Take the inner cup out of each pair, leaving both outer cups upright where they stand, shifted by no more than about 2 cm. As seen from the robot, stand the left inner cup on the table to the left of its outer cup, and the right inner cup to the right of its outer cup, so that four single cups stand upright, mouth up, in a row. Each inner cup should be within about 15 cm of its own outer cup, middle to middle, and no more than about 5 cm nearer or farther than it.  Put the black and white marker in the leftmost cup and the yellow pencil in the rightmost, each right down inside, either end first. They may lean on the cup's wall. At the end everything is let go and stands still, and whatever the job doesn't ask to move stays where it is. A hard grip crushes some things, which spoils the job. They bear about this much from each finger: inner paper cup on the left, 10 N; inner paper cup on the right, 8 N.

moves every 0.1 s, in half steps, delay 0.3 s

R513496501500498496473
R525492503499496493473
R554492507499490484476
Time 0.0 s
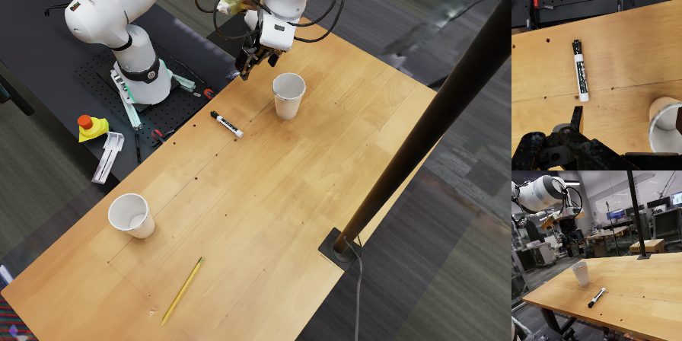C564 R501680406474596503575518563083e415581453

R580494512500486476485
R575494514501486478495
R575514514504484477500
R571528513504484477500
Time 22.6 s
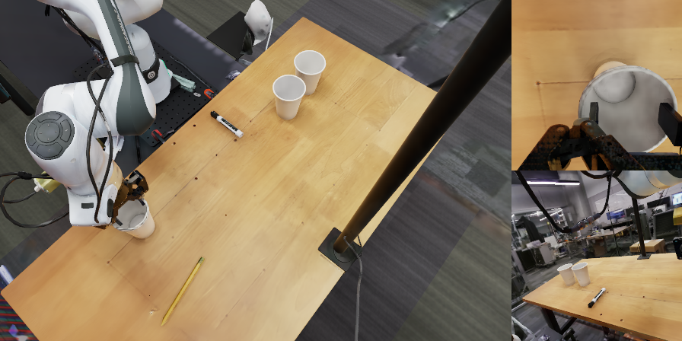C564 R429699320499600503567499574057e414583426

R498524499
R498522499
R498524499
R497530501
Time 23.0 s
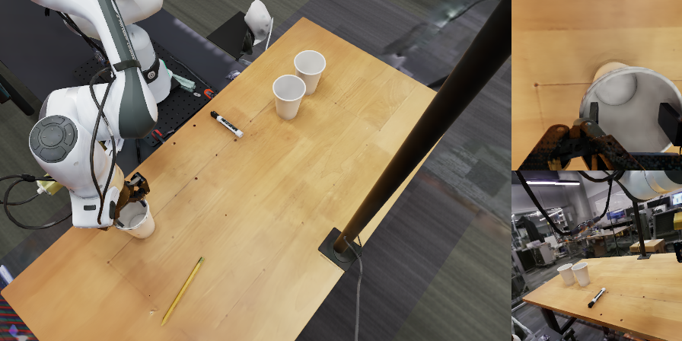C564 R429701320499600503567499574057e414584425

R497530501
R499536502
R500500500500500500500
hold
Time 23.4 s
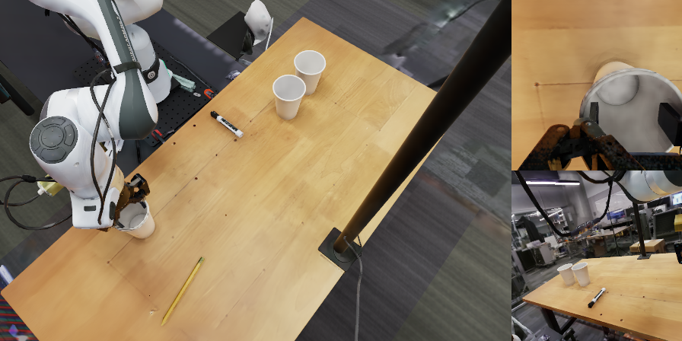C564 R429702320499600502567499574056e414584425

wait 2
R500492500
R500484500
R500462500
R500440500
R499408502
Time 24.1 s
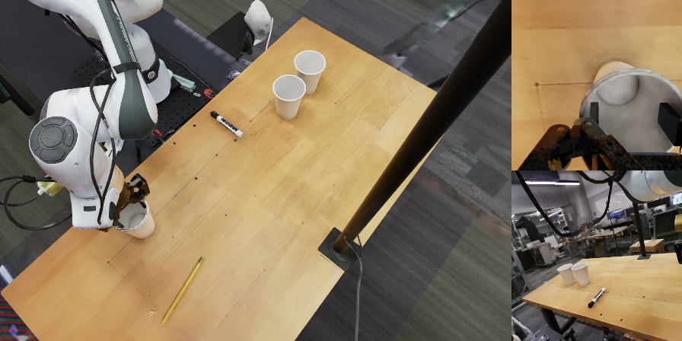C564 R429701320499600502567499574056e414584425

R498384504
R498370505
R496366505
R487386500
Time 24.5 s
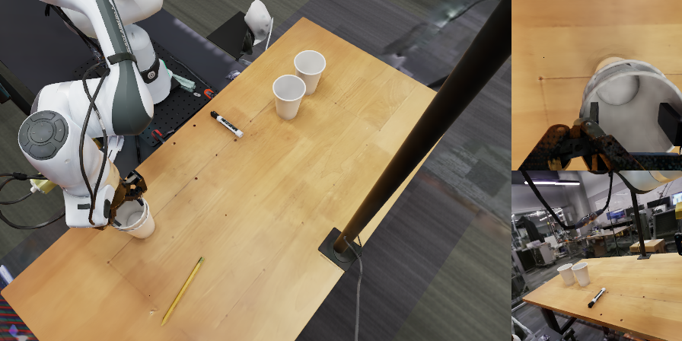C564 R430692319501600503567497574056e413583428

R478408494498500505500
R453446478497502507500
R429474463498502508500
R423494461498500508500
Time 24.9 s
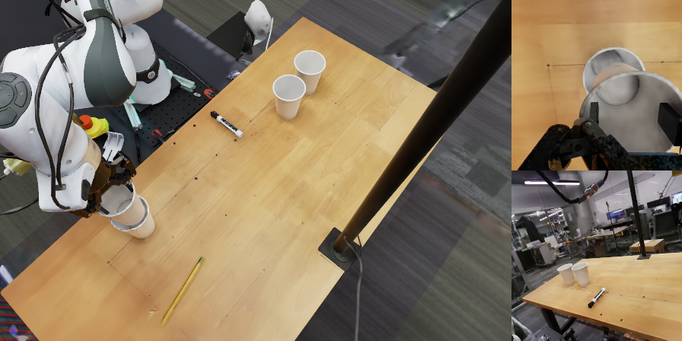C564 R430675319503600503566496575056e410582433

R416508453500500509500
R418516449500500509500
R427516449501500507500
R441528456499498506500
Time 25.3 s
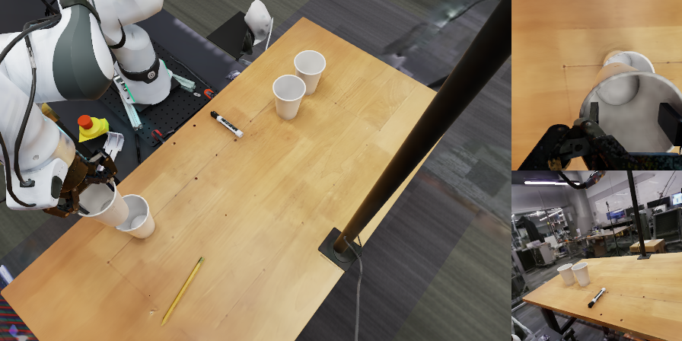C564 R421669315503600502567497574056e409582432

R458536463
R469540471
R478536470
R482532472
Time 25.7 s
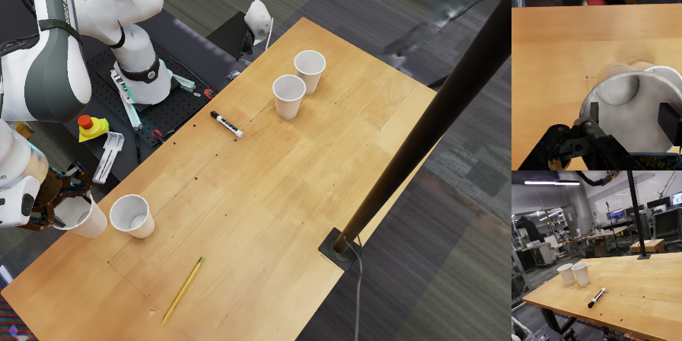C564 R411672310500600503567498574056e410583427

R485526475
R487522476
R488518477
R488518479
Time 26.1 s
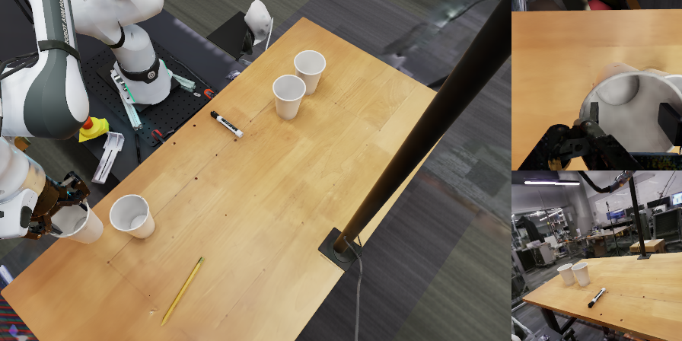C564 R409676308500600503567498575056e411584424

R488520479
R489516480
R493512481
R494508484
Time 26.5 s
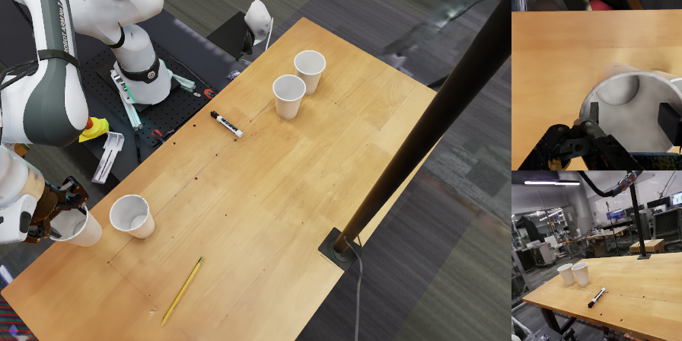C564 R407679307500600503567498575056e411585422

R496506485
R496504485
R497504488
R499504493
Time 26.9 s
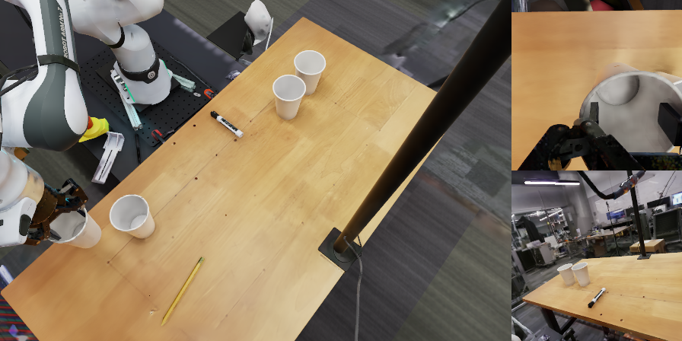C564 R407680307500600503567498575056e411585421

R499502497
hold
hold
hold
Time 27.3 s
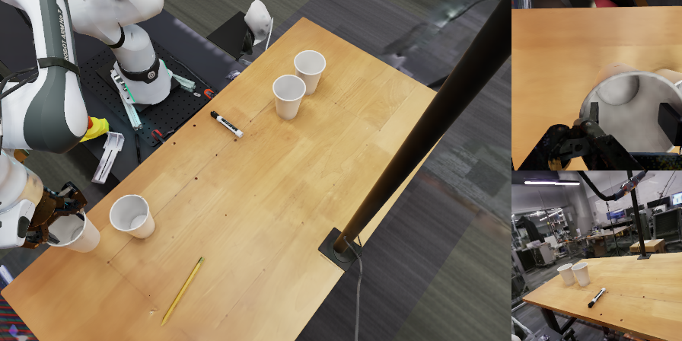C564 R406680305499600501567499574056e411585421

R500510500
R500522500
R499544502
R500564504
R501576507
R501576507
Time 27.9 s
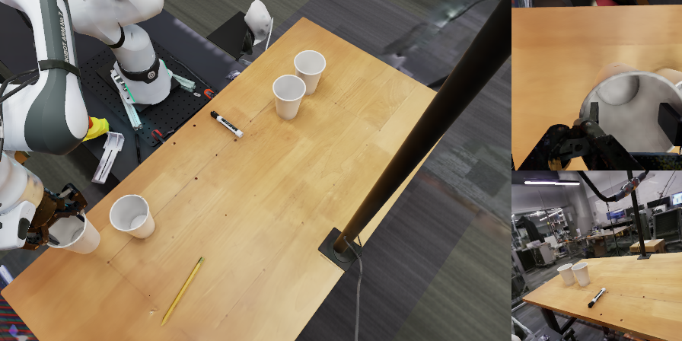C564 R406682304500600501567500574056e412586420

R501558507
R501546507499500497500
R503538508
R503534508
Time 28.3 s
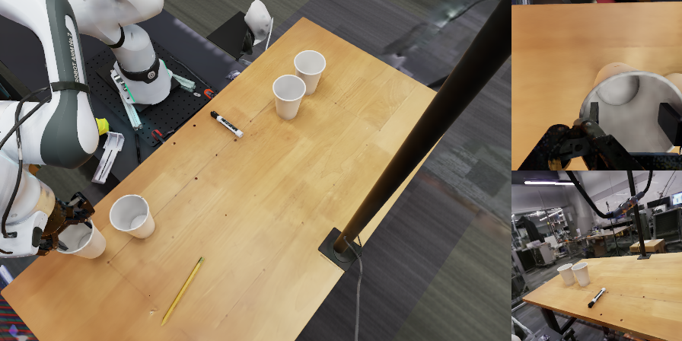C564 R406692304499600501567500574056e413587417

R504530511
R505526509
R505524509
R506522507
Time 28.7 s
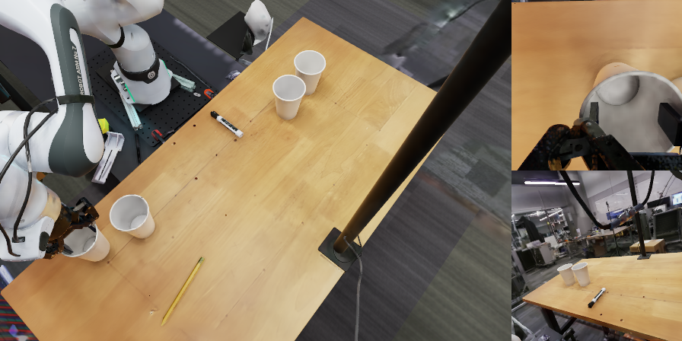C564 R405698304500600501567499574056e413588415

R506522507
R506518507
R505516509
R505510509
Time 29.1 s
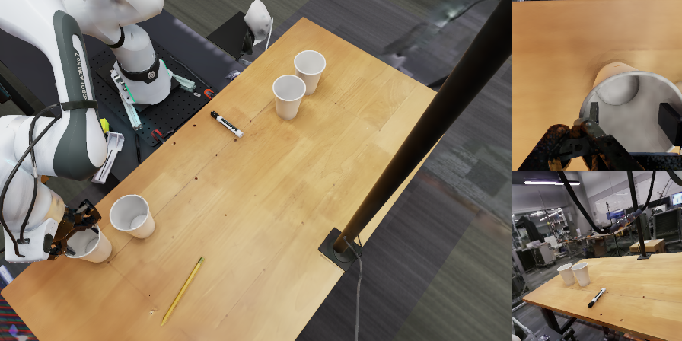C564 R405701304500600501567499574056e414588414

R507506510
R507504508500500500489
R507504508500500500489
R507504508500500500491
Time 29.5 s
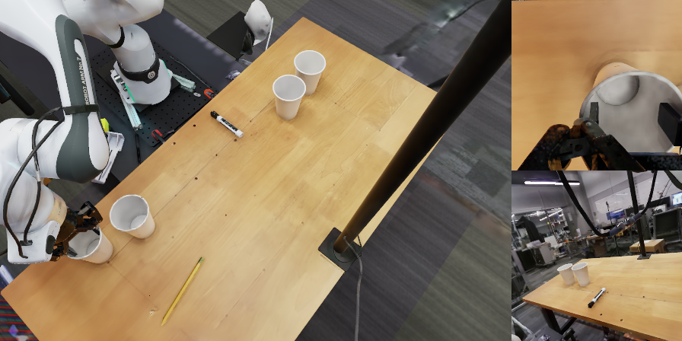C564 R405703304500600501567499574056e414588413

R507502508
R506500507
R500500500
R500500500
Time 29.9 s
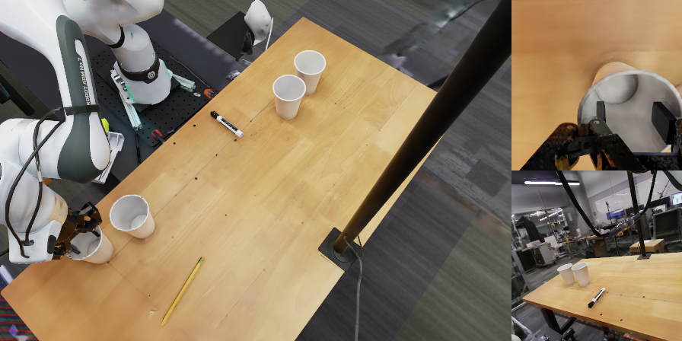C564 R406703304500600501567499574045e414588413

hold
hold
hold
R500484500
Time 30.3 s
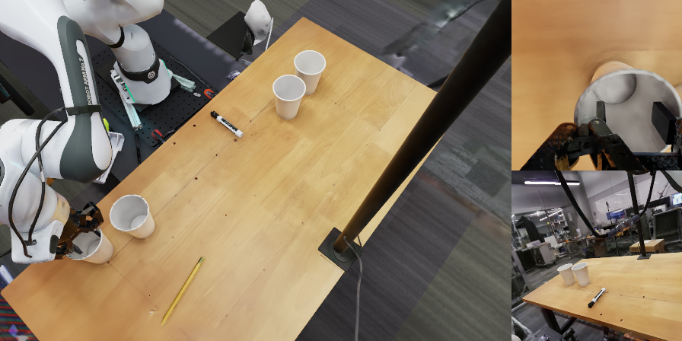C564 R406704304500600501567499574045e414588413

R500468500
R507442499501494503500
R515420500499488506500
R531422499500474513500
R542432499500462520500
R554454498502454525500
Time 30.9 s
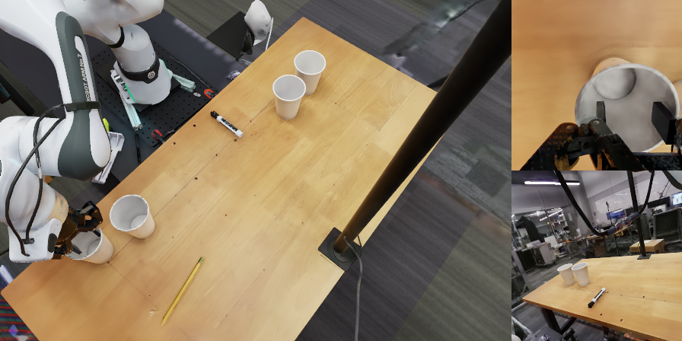C564 R407699304500600499566500575045e414588415

R560470499501450527500
R559482496500448529500
R558486493500448529500
R555488490500448529500
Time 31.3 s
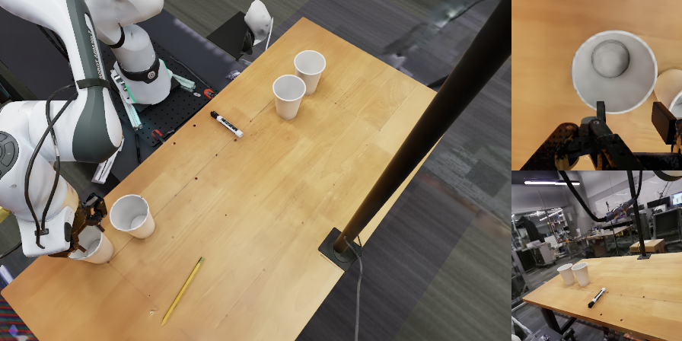C564 R416691303492600496549507587045e415586418

R556488488498448528500
R556492484498448528500
R557496480496448529500
R556502477496448529500
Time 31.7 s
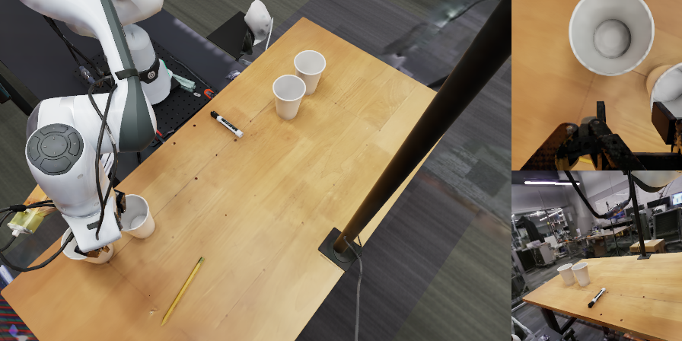C564 R426690303482598492525512596045e417586419

R556508477496448529500
R556516477496446529500
R557518480496446529500
R557522480496448527500
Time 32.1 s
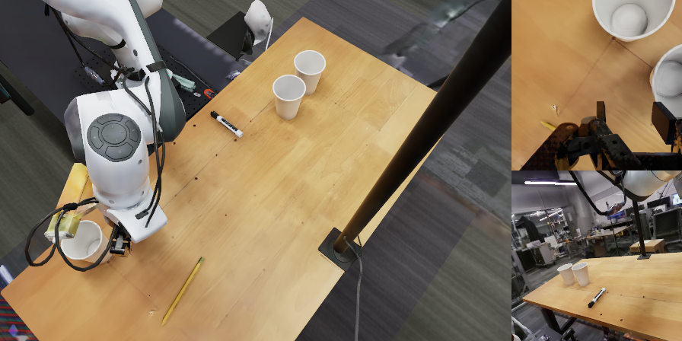C564 R437690301473595484498516599045e420586419

R557524482496448527500
R555528481496448527500
R553532480496448529500
R550538481496448529500
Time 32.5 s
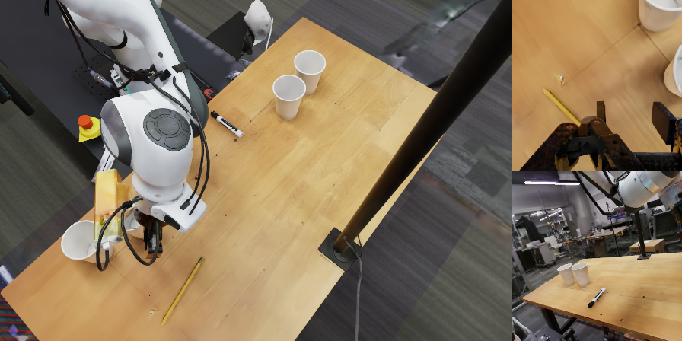C564 R445692299468592475474517595045e423587418

R550540481496448529500
R546546481496446529500
R543548482496446529500
R536552484496448527500
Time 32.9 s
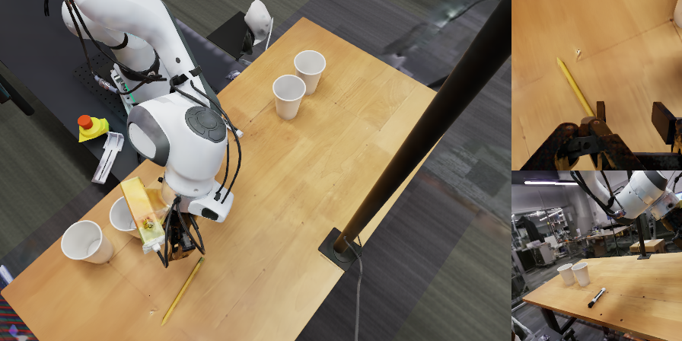C564 R454697298465587465449514585045e427589416

R531550485495454524500
R522540486497462521500
R513534486496470518500
R507526485497476516500
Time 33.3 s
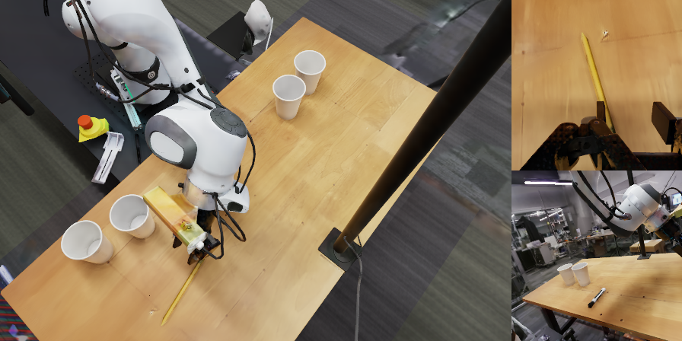C564 R462705297467582453425508566045e431591413

R505522485496480514500
R502520486497482512500
R502518486497484512500
R500512487496488509500
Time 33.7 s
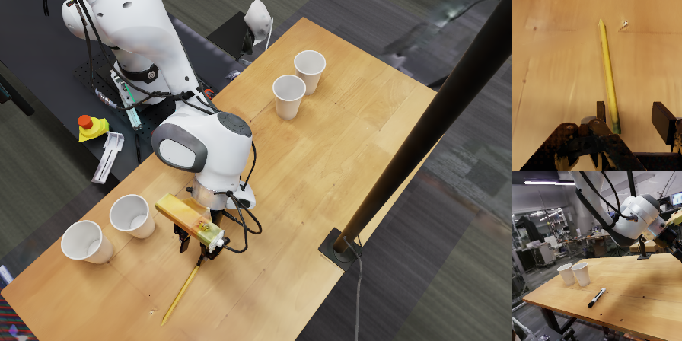C564 R465710296468580449418504557045e432593411

R498512486496490509500
R496514485497492507500
R496512485497494507500
R495508487497496507500
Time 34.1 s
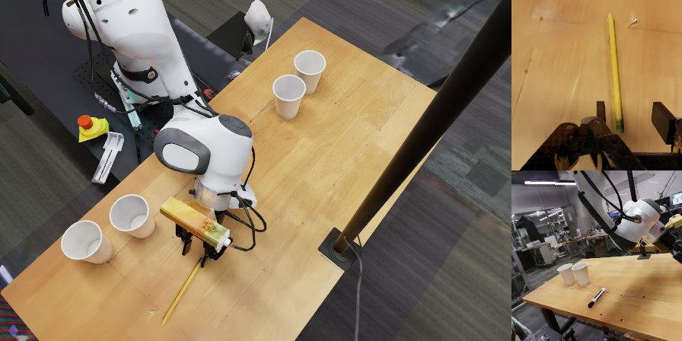C564 R466713296469579446414501551045e433594410

R496504485495496506500
R496500485496496505500
R496498485496498505500
R496498485496498505500
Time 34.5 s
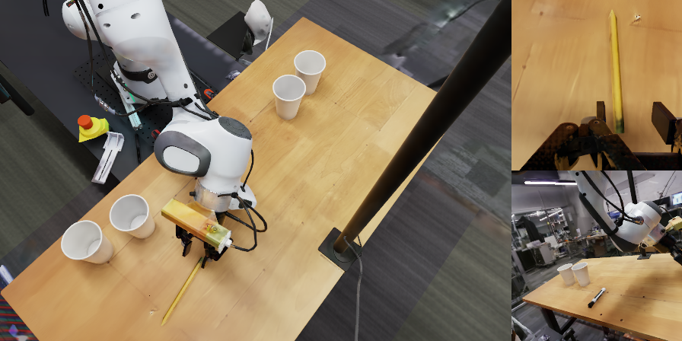C564 R465715296469579446413500550045e434594409

R499500488496498505500
R501500489
R502500490
R503500493
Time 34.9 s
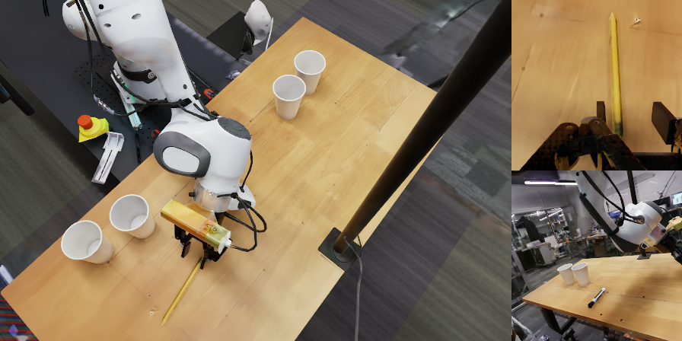C564 R465715295469578445413500549045e434595409

R502500496
R501500498
hold
hold
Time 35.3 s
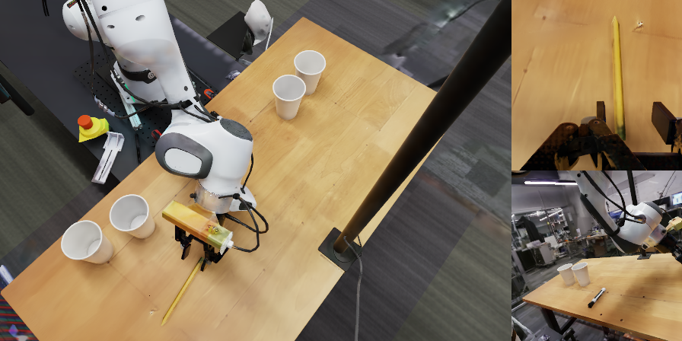C564 R465715294468577444413499548045e435595409

hold
R496502498
R494506493
R493510490
R494512489
R495514487
R496514485
R494514484
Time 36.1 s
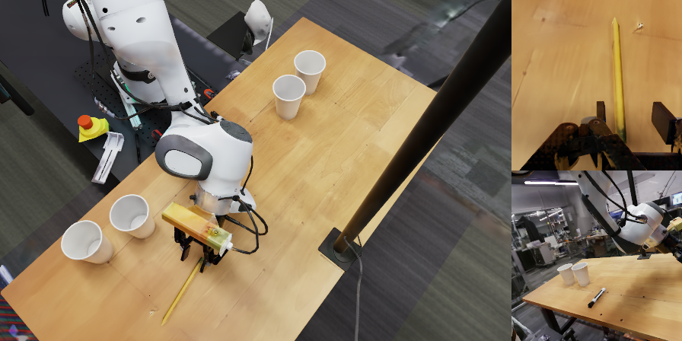C564 R464715293468576444413499549045e436596408

R494514484
R494514484
R494516484
R493518486
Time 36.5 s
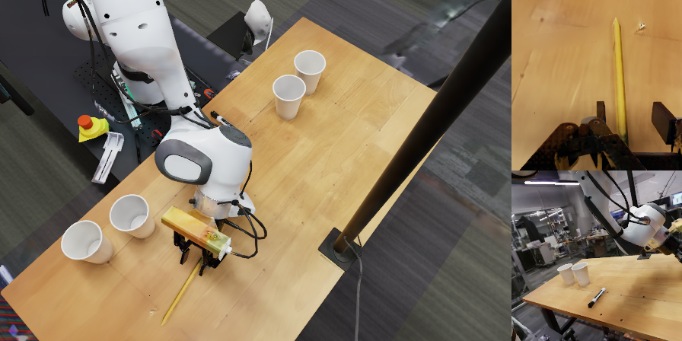C564 R464717291468576444413499549045e437597406

R494518489
R494518489
R494518489
R495516491
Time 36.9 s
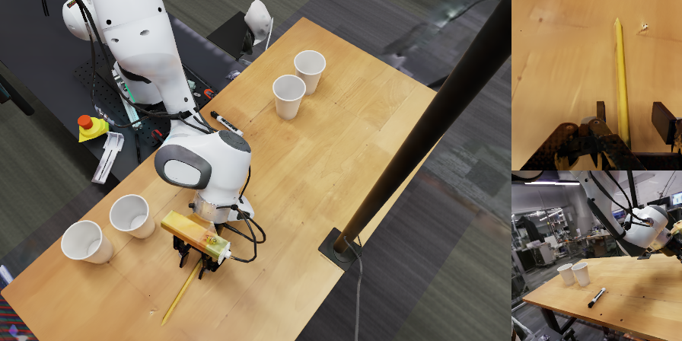C564 R463719290468576444413499549045e437598405

R497518492
R496520494
R498516495
R497518497
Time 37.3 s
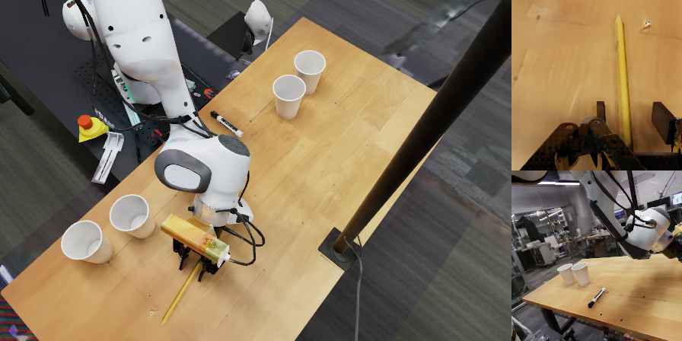C564 R463721289468576444413499549045e438600404

R497518497
R500500500500500500500
hold
hold
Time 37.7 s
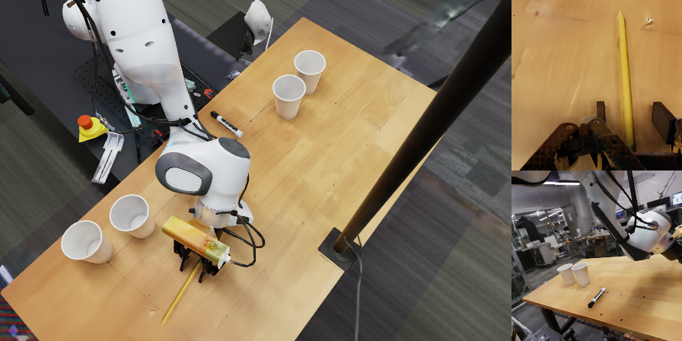C564 R463723289468576444413499549045e439601403

hold
R500500500500500500460
R500500500500500500460
R499500502500500500460
R498502504500500500466
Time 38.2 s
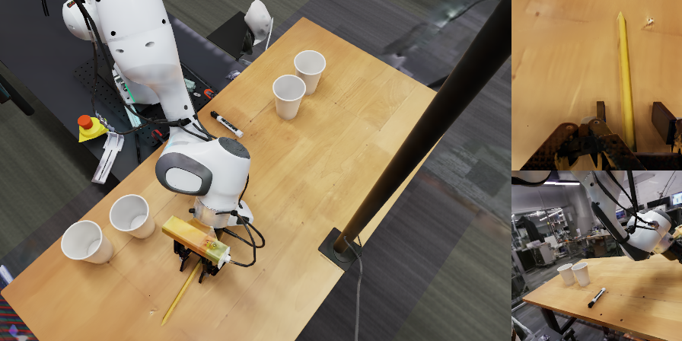C564 R463723289468576443413499549044e439601403

R498504504502500501476
R496504505502502501485
R496504505502502501489
R496504505502502501489
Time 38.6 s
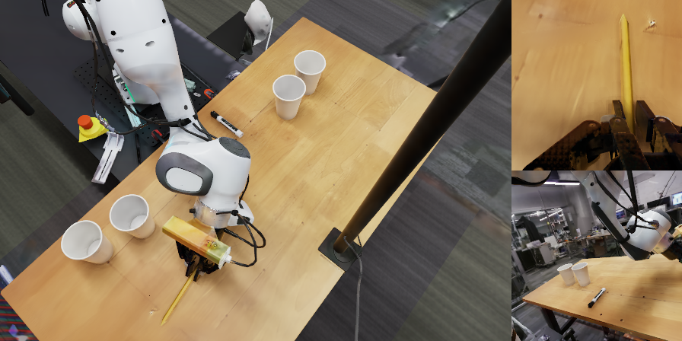C564 R463723288468576443412499548013e439601403

R496504505502502501489
R496504505
R496504505
R496504505
